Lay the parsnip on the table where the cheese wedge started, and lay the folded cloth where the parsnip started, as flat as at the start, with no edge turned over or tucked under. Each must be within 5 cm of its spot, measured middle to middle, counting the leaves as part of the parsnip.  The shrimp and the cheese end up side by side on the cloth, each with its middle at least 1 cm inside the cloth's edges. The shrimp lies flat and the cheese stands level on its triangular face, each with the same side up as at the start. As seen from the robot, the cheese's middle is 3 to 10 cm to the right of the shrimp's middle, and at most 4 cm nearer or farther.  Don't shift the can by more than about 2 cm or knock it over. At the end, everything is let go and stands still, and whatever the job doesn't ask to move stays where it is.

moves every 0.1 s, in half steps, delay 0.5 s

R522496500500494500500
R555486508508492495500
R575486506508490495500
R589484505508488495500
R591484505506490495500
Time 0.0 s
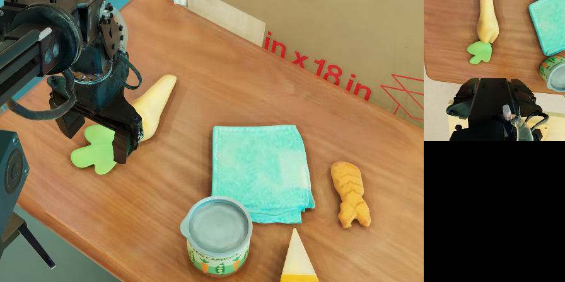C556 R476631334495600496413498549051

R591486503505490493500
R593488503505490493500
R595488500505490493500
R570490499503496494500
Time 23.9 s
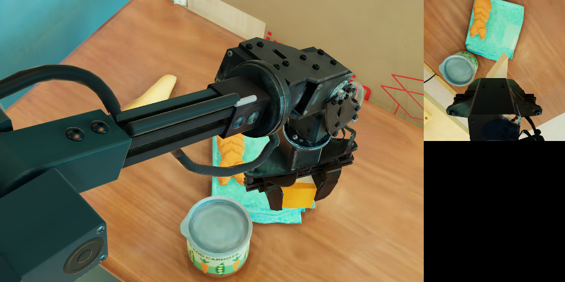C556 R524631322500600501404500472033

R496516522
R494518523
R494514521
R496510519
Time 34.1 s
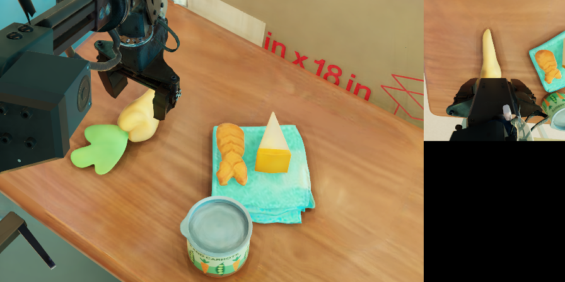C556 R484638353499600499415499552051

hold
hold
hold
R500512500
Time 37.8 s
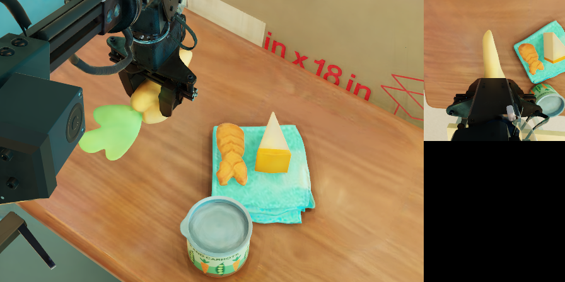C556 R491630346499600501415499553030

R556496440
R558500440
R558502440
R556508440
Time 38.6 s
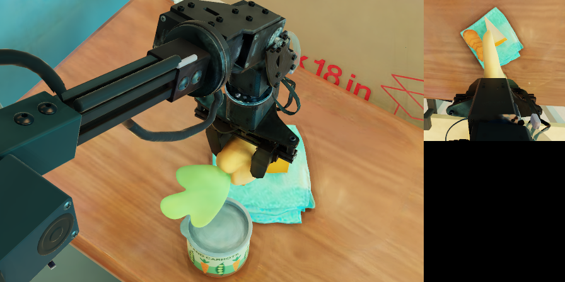C556 R512627325499600499415499552030

R536542460
R522524476
R513526485
R509528489
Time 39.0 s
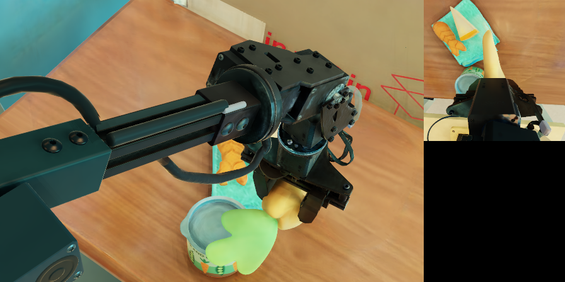C556 R522629315500600500415500553030

R509532487
R507526489
R505520491
R503516494
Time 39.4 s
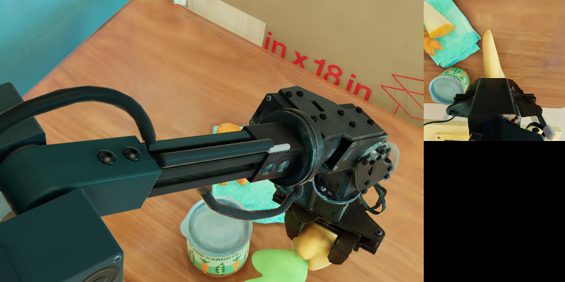C556 R528636309500600499416500554030

R504516496
R504516496
R502516496
R502514496
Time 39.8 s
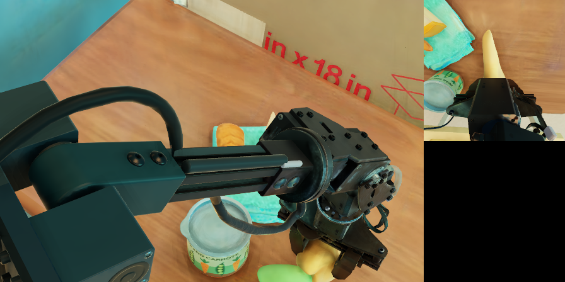C556 R529641307499600499416500554030

R502508498
hold
hold
hold
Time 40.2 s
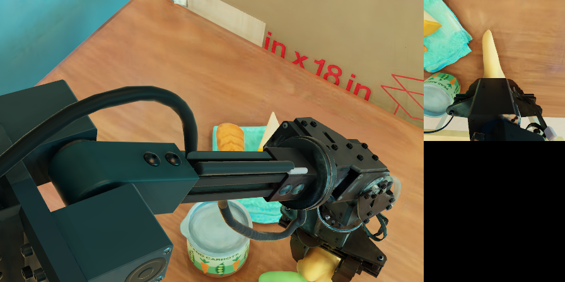C556 R530644307499600499416500554030

hold
hold
hold
hold
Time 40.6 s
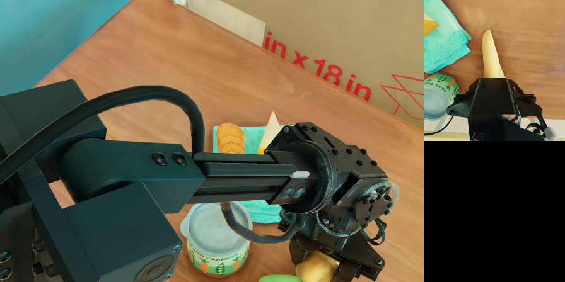C556 R530645307499600499416500554030

hold
R500506500
R500512500
R500512500
R498514498
R498514498
R498512498
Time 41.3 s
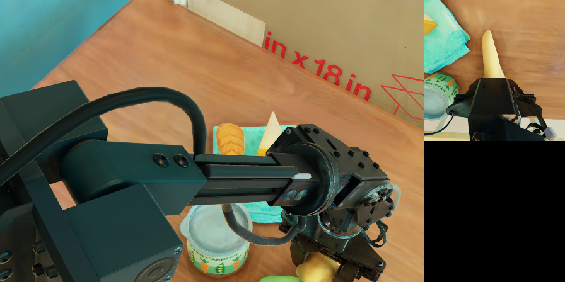C556 R530646307499600500416499554030

R498510498
R498506498500500500522
R498502498500500500523
R498502498498500500519
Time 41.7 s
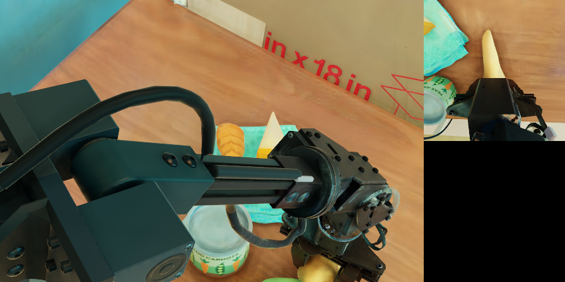C556 R530648307499600500416499554029

hold
hold
hold
hold
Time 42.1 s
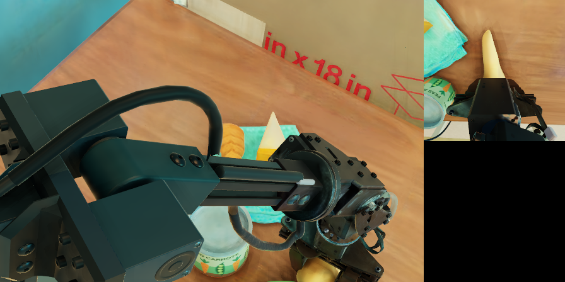C556 R530649307499600500416499554040

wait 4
R500476500
R500454500
R497422506502496500500
R491398513502492498500
R479414530504480496485
R464442546504468496485
R466470538500474500491
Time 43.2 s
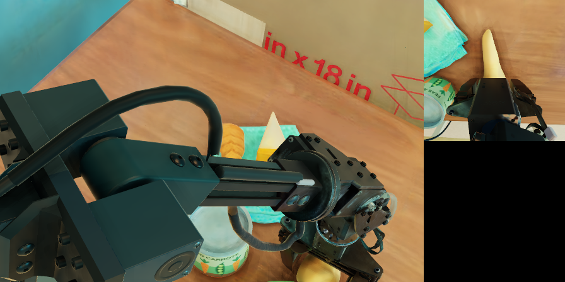C556 R530648307499600500416499554051

R462486540500472500500
R454492547500466498500
R443492556500458500500
R442492558502456500500
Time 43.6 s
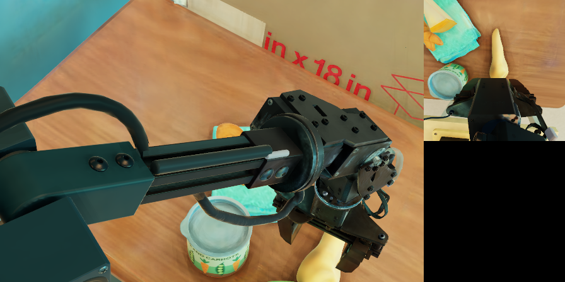C556 R527634309499600500412499548041

R443506554500460500500
R449518547500464498500
R465516532500474498500
R482526518500486500500
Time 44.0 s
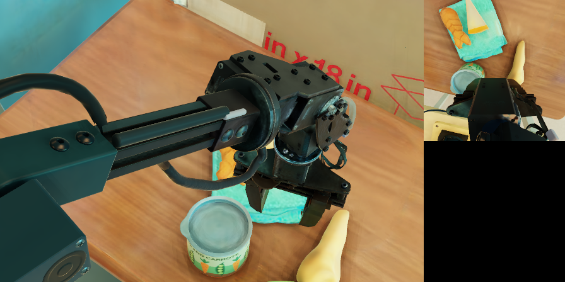C556 R519631318499600500404499529036

R489534509498492500500
R490536505498492500500
R490528505498494500500
R492522505
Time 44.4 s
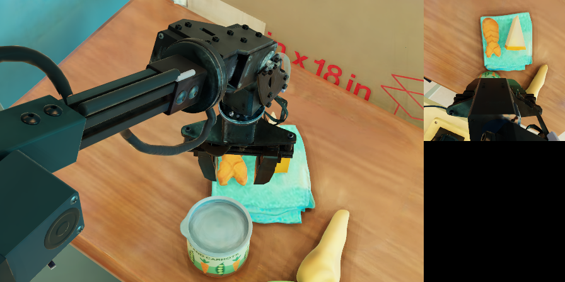C556 R510632327498600500400498506036

R494518503500496500500
R498516500
R498516500
R498516500
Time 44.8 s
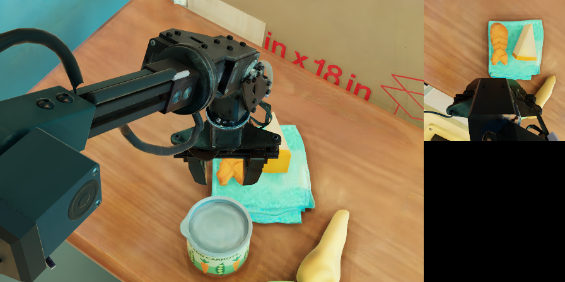C556 R508638329499600500400499501036

R498516500
R498510500
R498504502
hold
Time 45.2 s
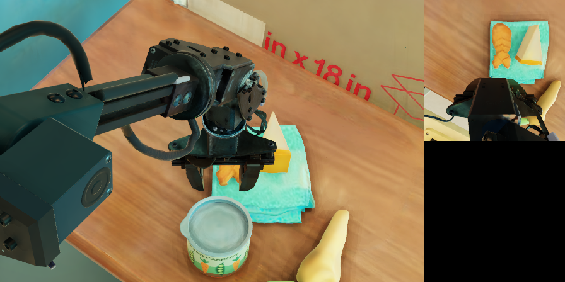C556 R507641329499600500400499499036

hold
hold
R500506498
R501510494
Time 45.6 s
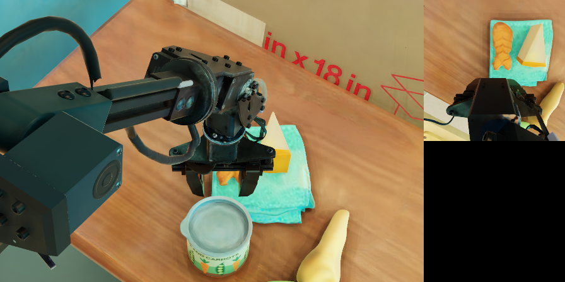C556 R507644329499600500400499499036

R501512492
R501512492
R501512492
R503512490
R501512494
R502514498
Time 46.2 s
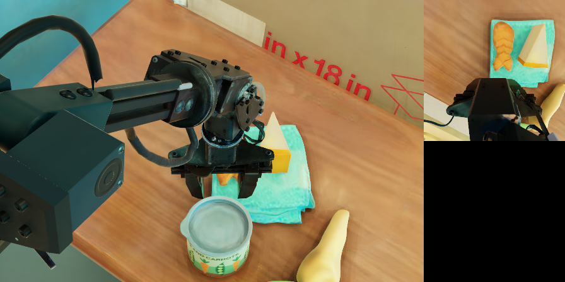C556 R507645329499600500400499498036

R504510498
R502510498
R502514498
R502512496
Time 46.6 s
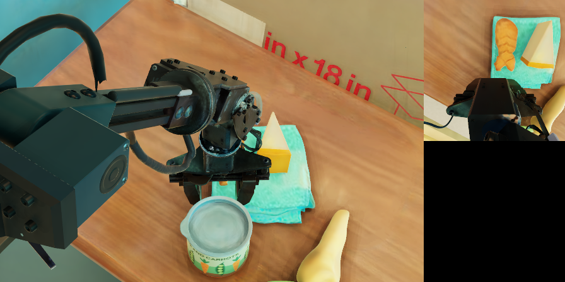C556 R506647328499600500400499497036

R502512496
R504516496
R504514496
R500500500500500500500
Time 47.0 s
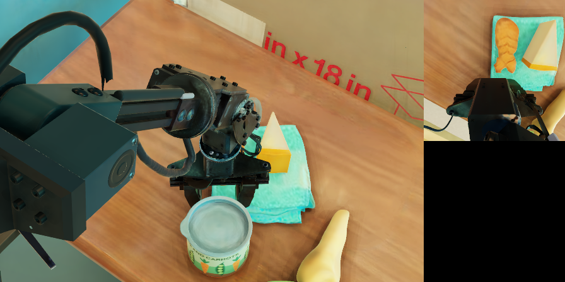C556 R506649328499600501400499497036

R500500500
hold
hold
R500502498500500500464
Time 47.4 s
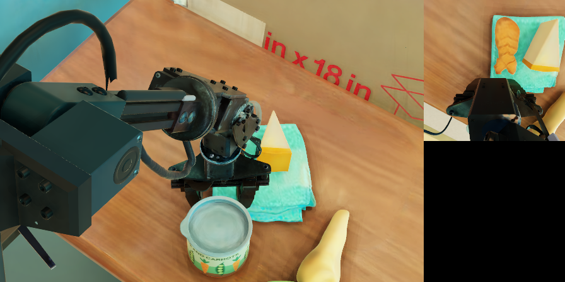C556 R507650329500600502400500497036

R500502498500500500464
R500504496498500502478
R497506494498500502492
R500504496498502500492
R500502496498500500492
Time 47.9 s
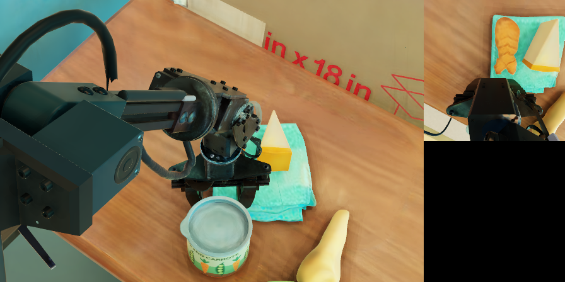C556 R507650329500600502400500498029

R498504496
R498504496
R500504496
R500504496
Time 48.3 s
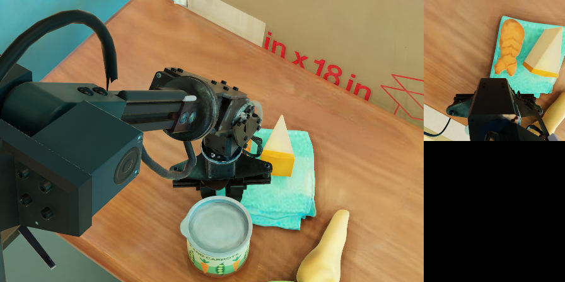C556 R507650329500600503400500497009

R500502496
R500502496
R500504496
R500504496
R500502496
R500502496
R500504496
R500504496
R500502496
R500502496
R500504496
R500504496
R500502496
R500502496
R500502496
R500504496
R500504496
R498502496
R498502496
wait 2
R488498505498504502492
R477494512498508502492
R458494526498512502492
R442496540498512502492
R432496547498512502492
R430498547498512502492
R443500536498508502492
R441500536498510502492
R434500541498514500492
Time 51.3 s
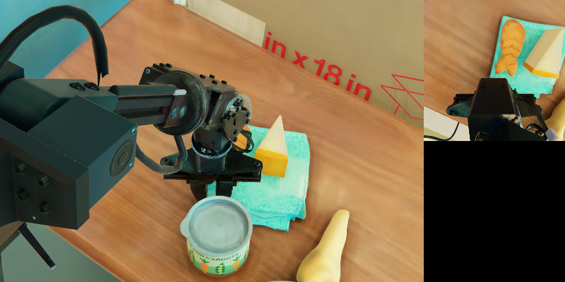C556 R503650332500600502400500506009

R441500536498510500492
R439500534500508502492
R441500534500512500492
R452498527500506500492
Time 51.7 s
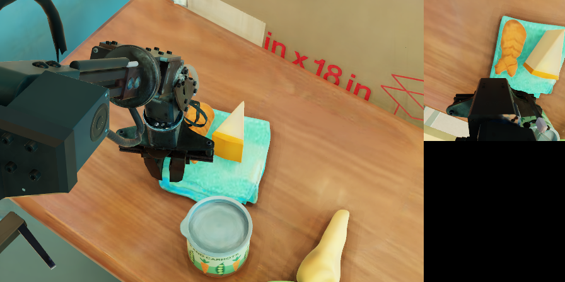C556 R492650338499600501401499517009

R456500523498504502492
R462498522498508500492
R462498522500506500492
R473500513
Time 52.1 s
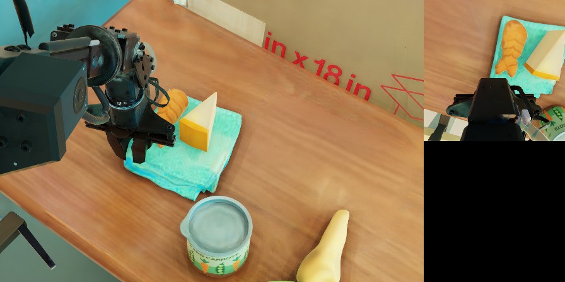C556 R481650345498600501404498528009

R479500510498502500492
R481498512498506500492
R477500512
R479500510500502500492
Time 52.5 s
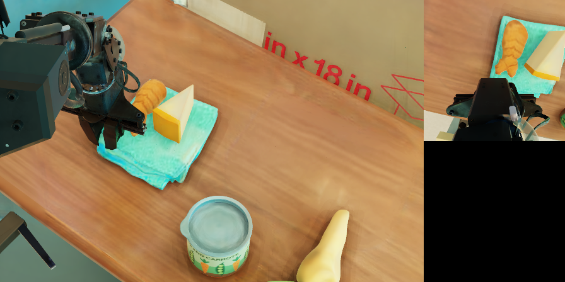C556 R474650349498600501406498535009

R485498508
R485498508
R483498510498502500492
R483498510
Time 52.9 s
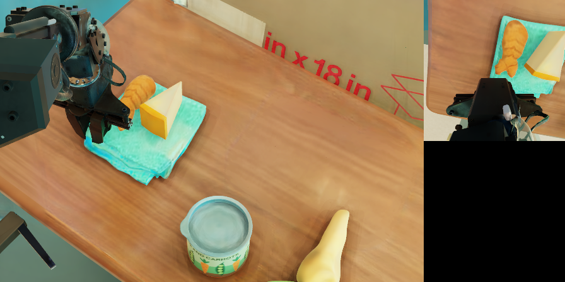C556 R470650351498600500407498538009

R486498505
R492500503
R494498503
R496498502
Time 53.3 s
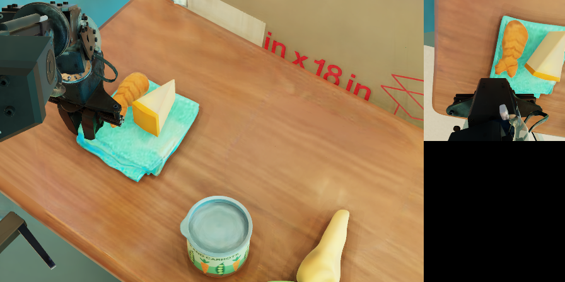C556 R468650352498600500408498540009

R496498502
R494498503
R496498502
R496500500
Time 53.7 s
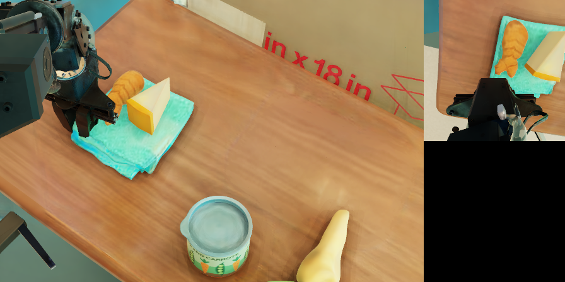C556 R467650353498600500408498540009

R496498502
R494498503
R494498503
R496498502
R496498502
R494498503
R494498503
R496498502
R496498502
R496498502
R494498503
R494498503
R496498502
R496498502
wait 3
R496498500500500500516
R498498500500500500516
R498498502500500500513
hold
R504500500
R504500500
R504498500
R504482500
R504464500
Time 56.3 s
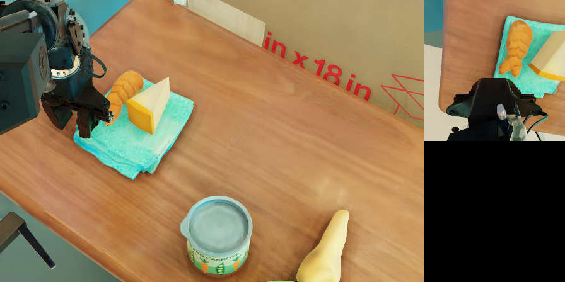C556 R465650353498600500408498539023

R504440498502502500528
R504422500506502499528
R504424496506502501516
R505434489506500501500
R505450485
R504462483
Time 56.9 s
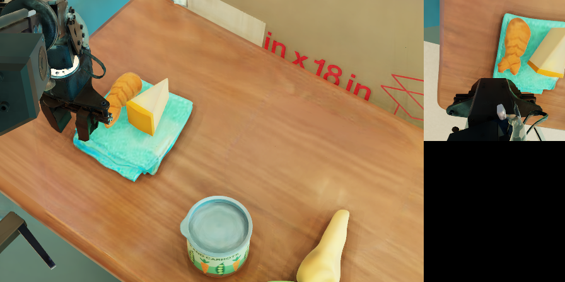C556 R465648351498600496408500539029

R503478490
R503490494
R504496496
R502494498
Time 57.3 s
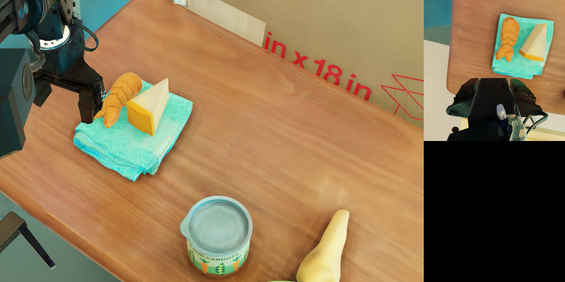C556 R466636350498600498408499539051

R504496500
R504494500
R502494500
R502494500
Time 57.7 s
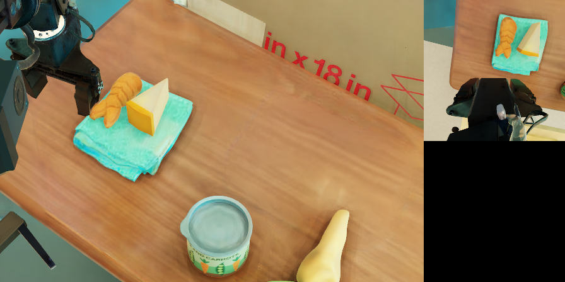C556 R466632349498600500408498539051

R504494500
R504494500
R504494500
R502494500
R502494500
R502496500
R504496500
R502496498
R502496498
R502496498
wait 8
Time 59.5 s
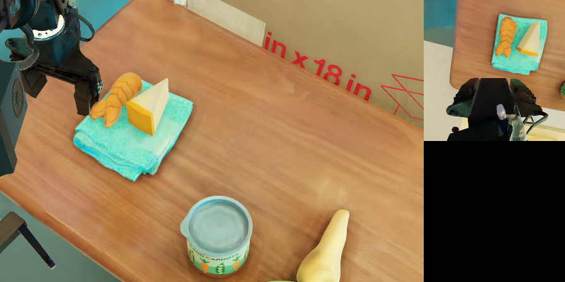C556 R466632349498600500408498539051

hold
hold
hold
hold
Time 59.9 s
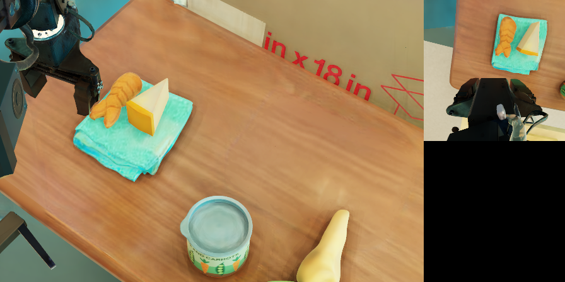C556 R466631349498600500408498539051

hold
hold
hold
hold
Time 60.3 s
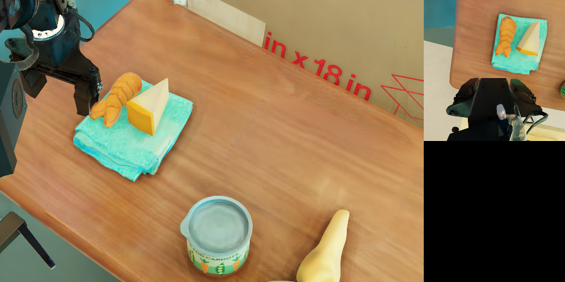C556 R466631349498600500408498539051

done
